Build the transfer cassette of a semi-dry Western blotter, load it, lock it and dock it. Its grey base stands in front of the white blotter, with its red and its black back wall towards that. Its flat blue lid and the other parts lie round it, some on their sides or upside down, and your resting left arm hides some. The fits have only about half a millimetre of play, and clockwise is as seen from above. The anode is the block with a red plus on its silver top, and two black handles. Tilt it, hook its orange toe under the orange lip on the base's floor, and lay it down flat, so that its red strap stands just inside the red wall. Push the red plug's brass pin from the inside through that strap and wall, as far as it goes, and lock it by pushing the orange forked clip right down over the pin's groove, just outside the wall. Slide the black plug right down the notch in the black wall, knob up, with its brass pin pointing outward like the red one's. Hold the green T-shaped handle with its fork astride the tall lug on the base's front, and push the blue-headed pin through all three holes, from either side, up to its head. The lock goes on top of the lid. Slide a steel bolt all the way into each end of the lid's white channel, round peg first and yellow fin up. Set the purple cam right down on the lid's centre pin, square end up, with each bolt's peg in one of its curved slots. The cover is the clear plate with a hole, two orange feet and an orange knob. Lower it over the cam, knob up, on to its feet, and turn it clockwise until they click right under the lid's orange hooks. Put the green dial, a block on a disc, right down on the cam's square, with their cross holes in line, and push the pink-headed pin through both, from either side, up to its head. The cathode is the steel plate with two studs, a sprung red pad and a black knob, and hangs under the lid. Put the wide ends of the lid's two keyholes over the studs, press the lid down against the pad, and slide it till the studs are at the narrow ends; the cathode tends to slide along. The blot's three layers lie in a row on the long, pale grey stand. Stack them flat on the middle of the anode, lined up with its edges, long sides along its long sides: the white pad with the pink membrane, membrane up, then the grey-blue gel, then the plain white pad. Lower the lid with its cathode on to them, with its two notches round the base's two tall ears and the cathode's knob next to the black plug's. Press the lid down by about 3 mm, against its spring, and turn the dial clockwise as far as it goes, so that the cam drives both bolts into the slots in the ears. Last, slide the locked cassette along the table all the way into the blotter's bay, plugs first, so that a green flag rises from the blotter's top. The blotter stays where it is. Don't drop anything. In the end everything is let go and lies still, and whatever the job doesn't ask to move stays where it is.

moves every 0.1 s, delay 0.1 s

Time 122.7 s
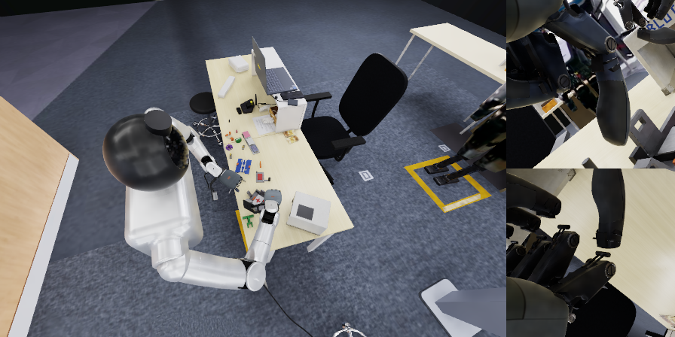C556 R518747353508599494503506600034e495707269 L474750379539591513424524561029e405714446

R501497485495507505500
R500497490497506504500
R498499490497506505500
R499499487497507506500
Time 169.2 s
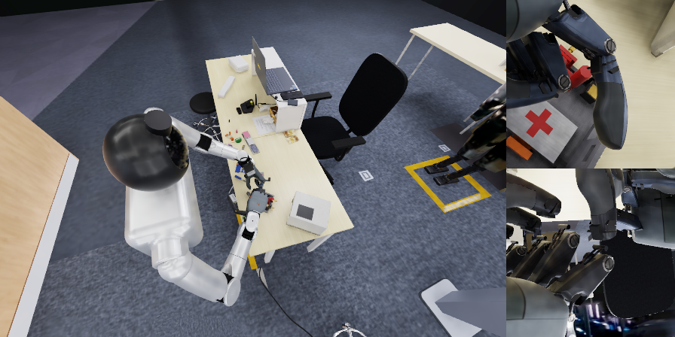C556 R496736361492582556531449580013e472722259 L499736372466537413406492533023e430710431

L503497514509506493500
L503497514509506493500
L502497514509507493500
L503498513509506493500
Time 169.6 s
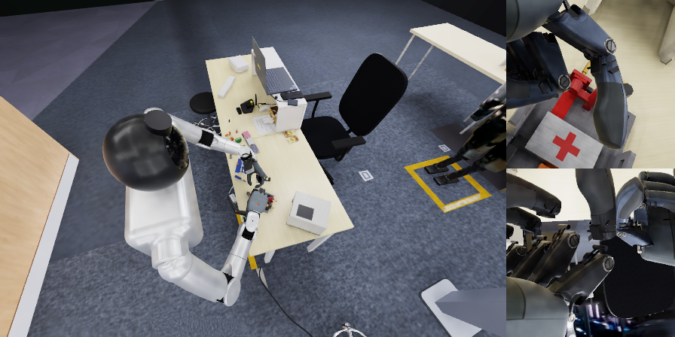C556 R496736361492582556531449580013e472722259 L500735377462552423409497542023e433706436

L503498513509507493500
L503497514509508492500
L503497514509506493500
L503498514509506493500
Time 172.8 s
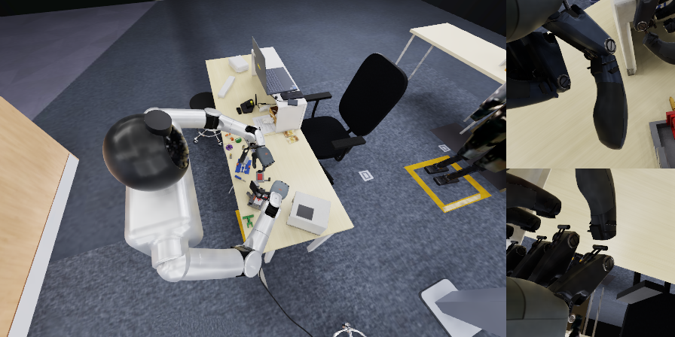C556 R524742370491599514536490593013e492709281 L504730399474594477435500576023e444685451

R506508502497500499492
R506510502497500499492
R506508502497500499492
R505506502497500500492
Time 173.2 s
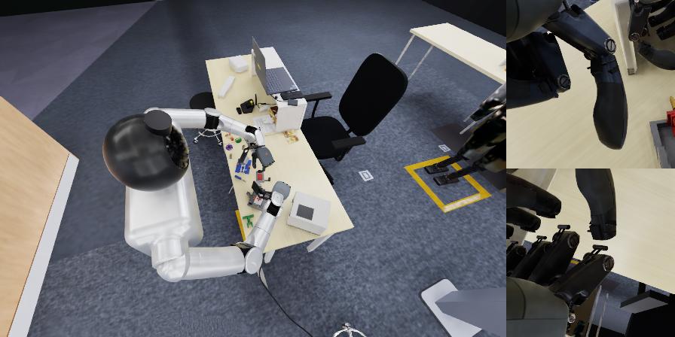C556 R526746370492599509537495593013e493708284 L504730399474594478435500576023e444685451

R505505502
R504505502498500499492
R504505501
R503504502499500499492
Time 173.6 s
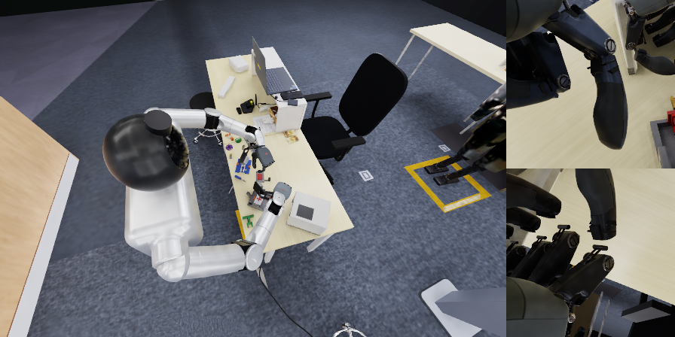C556 R528748371491599506538498593013e493707286 L504730399474594478435500576023e444685451

R503504502498500499492
R502503502
R501503502
R501503501
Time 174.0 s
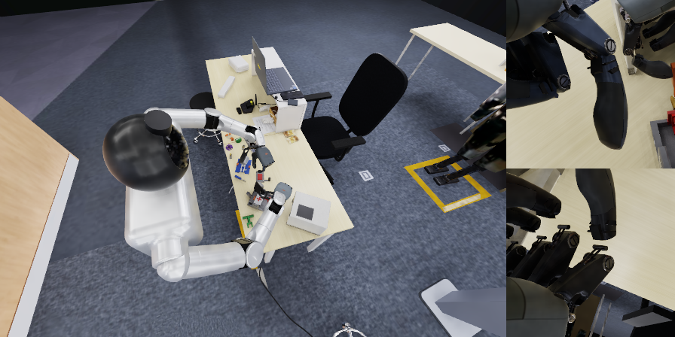C556 R529750371492600504538499593013e494706288 L504730399474594478435500576023e444685451

R500503501
R500503501
R500503501
R500503501
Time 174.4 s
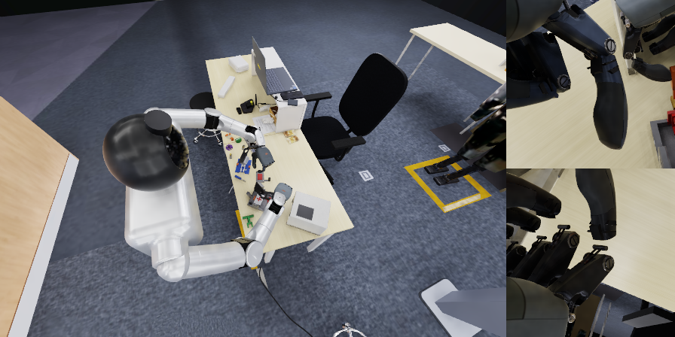C556 R530752371492600504538499593013e493706289 L504730399474594478435500576023e444685451

R500503501
R500503501499500500492
R500503501
R500502501
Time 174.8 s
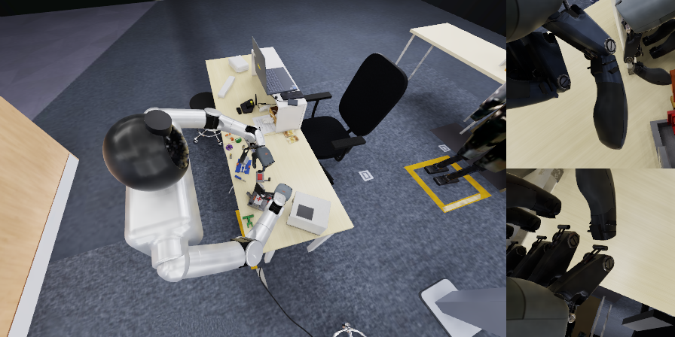C556 R530753371491600504538500592013e493706289 L504730399474594478435500576023e444685451

R500502501
R501503501
R501503501
hold
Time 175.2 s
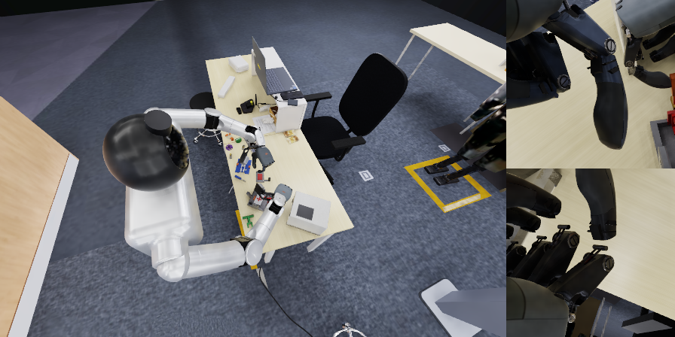C556 R530755371491600503538500592013e493706290 L504730399474594478435500576024e444685451

hold
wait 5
R500502500502501500492
R500503500504501500492
R500506499503501501492
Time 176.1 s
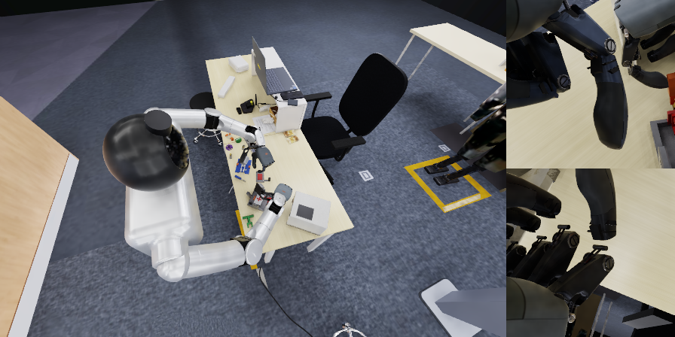C556 R530754372492600506538498592013e493706290 L504730399474594478435500576024e444685451

R501506498
R500505499
R499505500
R499504500
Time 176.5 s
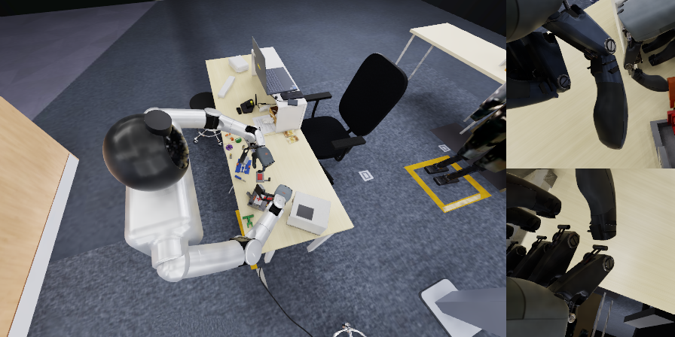C556 R530756371492599508539496592013e492707290 L504730399474594478435500576024e444685451

R499502500
hold
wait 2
R499502500
R498504500501500500492
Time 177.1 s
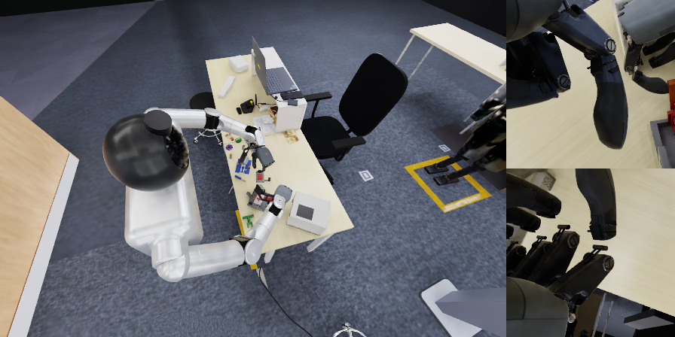C556 R530757371492599508539496592013e492707291 L504730399474594478435500576024e444685451

R498504500
R498505499
R499505500
R500505500
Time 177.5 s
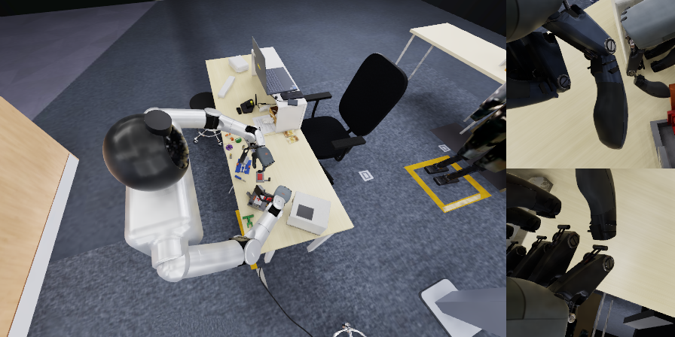C556 R530759371492599509539495592013e491707291 L504730399474594478435500576024e444685451

R500504500
R500504500
R500504500
R500504500
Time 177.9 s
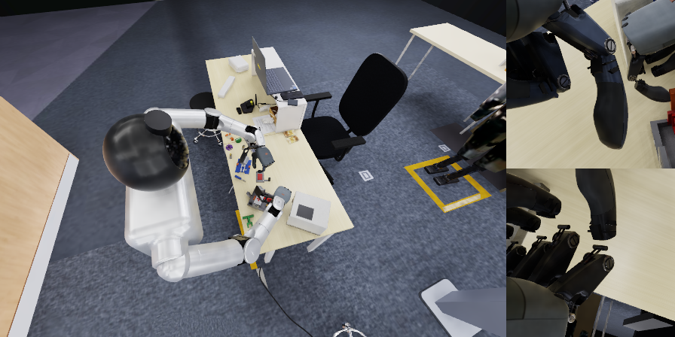C556 R530760371492599509539495592013e491707292 L504730399474594478435500576024e444685451

R500504500
R500500500
R500500500500500500492
hold
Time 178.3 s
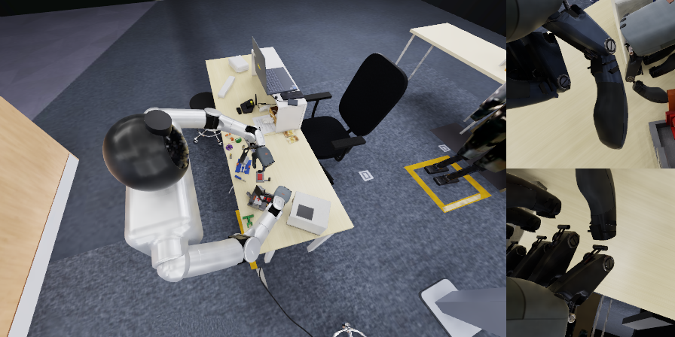C556 R530760372492599509539495592013e491707293 L504730399474594478435500576024e444685451

hold
hold
hold
R500502499
R500503499
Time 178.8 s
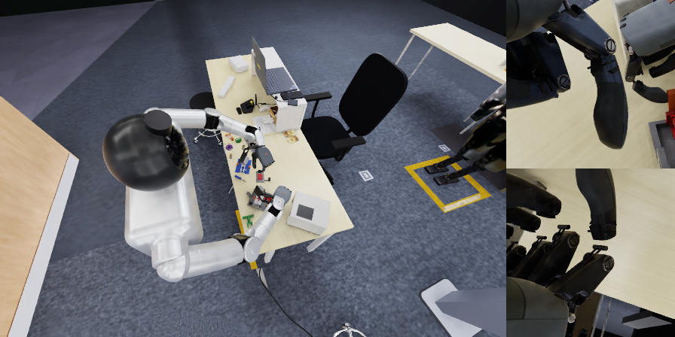C556 R530760372492599510539494592013e491707293 L504730399474594478435500576024e444685451

R500505500
R500500500
R500500500500500500492
hold
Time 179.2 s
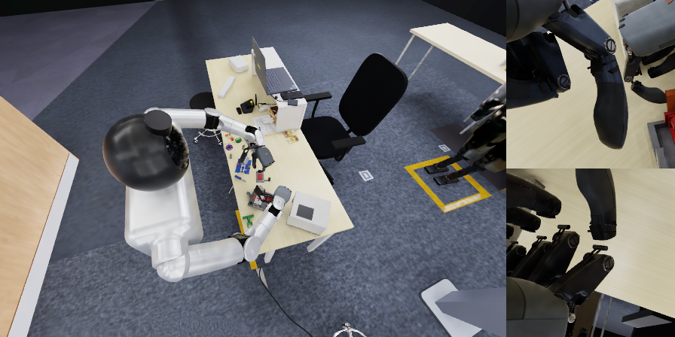C556 R530760372492599510539494592013e491707293 L504730399474594478435500576024e444685451

hold
hold
hold
R500501500500500500530
R500501500500500500530
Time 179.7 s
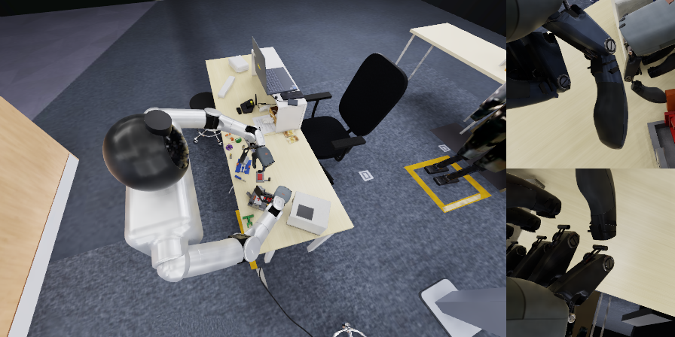C556 R530760372492599511539493592015e491707293 L504730399474594478435500576024e444685451

R500500500500500500516
R500499501500500500505
hold
hold
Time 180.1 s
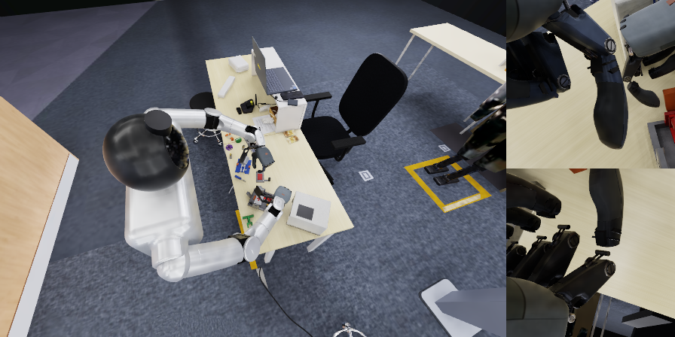C556 R530761372492599510539493592030e491707293 L504730399474594478435500576024e443686451

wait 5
R500493500 L496503501500496501500
R499487499 L493506502500492501500
R500486498 L491507504499491502500
R501488497 L492507504499491502500
R496490494500502502500 L493507503499492502500
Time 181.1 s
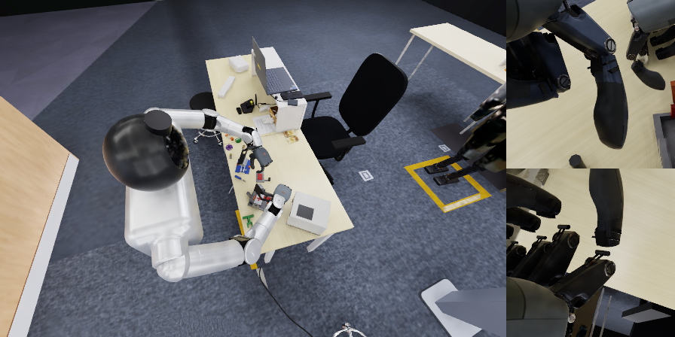C556 R530756373492599510538494592030e492707290 L502732400475593475427499569024e439689453

R493492492500504503500 L493506503499494502500
R490496490499504504500 L494505503500494502500
R490496490499503504500 L494504503500494501500
R490495490500503504500 L494504502499494501500
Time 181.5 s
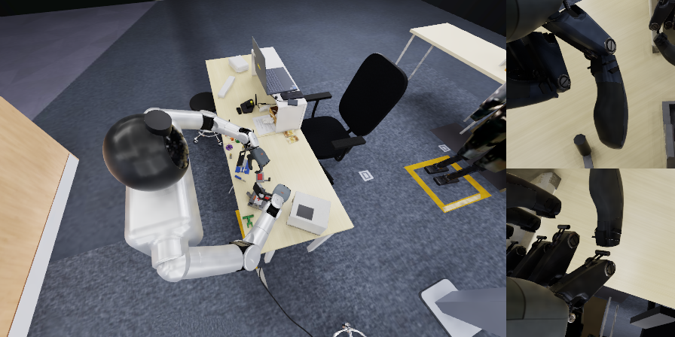C556 R527752370489599510543496590030e491710286 L500734400476593472421498561024e435692455

R490495490500504504500 L495505503499494501500
R494498493499503503500 L497503502500496501500
R493499493499503503500 L497502502500496501505
R490498491500504503500 L496503502499495501505
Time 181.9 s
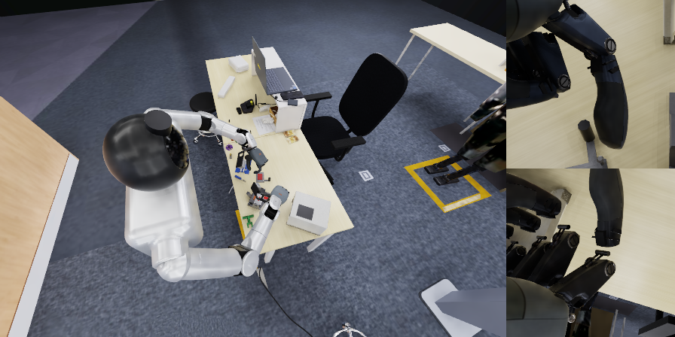C556 R523750368485598510547499588030e489712282 L498736401477592470417497556024e432695456

R488499490500503504500 L494505503499495501500
R488500489499504505500 L495504503500495501500
R489498490499504504500 L495504503500494501500
R488498490499504504500 L495504502500494501500
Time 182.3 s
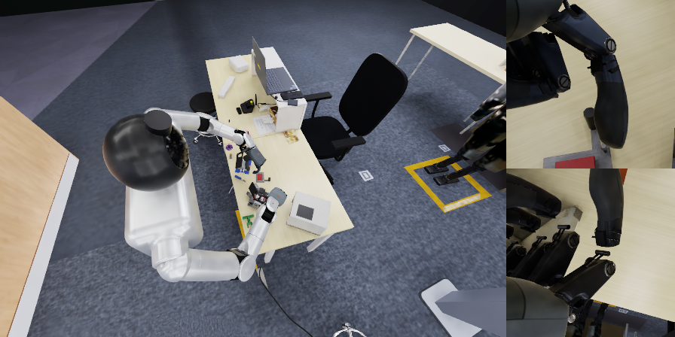C556 R520748365481598510552501586030e486715279 L497738401477592468414496550024e429696456

R491499492499503503500 L496503502500496501500
R490501492499503504500 L496502502499496501505
R489502491499504504500 L496503503499494501505
R487503490500504504500 L495505503500494501505
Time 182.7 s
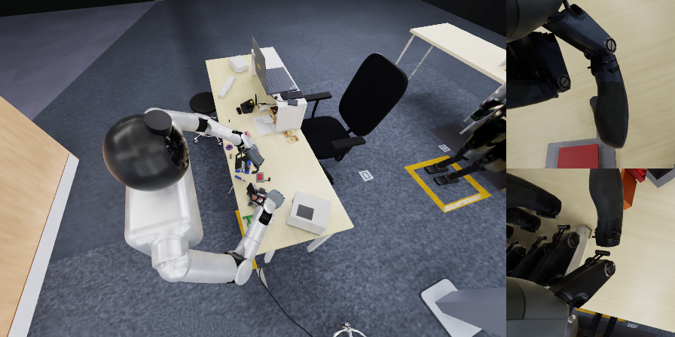C556 R515747361476597510556505583030e483717276 L495739402479591466410495543025e425699457

R487503490500504505500 L495504502500495501500
R488503489499504505500 L495504502499494501500
R487502490499504505500 L495504502499494501500
R491502493499503503500e485508499 L496503502500496501500
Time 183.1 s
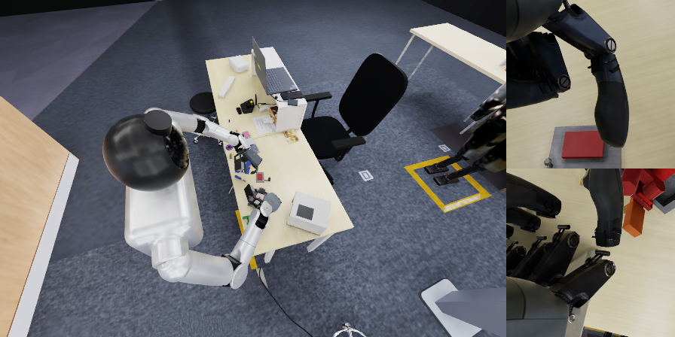C556 R510748358471595511561510579030e478720273 L493741402480591463407494536026e422701457

R491503493499502503500e483508500 L497502502500496501505
R487502493500503504500 L496503503500495501505
R486502492500504505500 L495504503499494501500
R486502492500504505500 L495504503499494501500
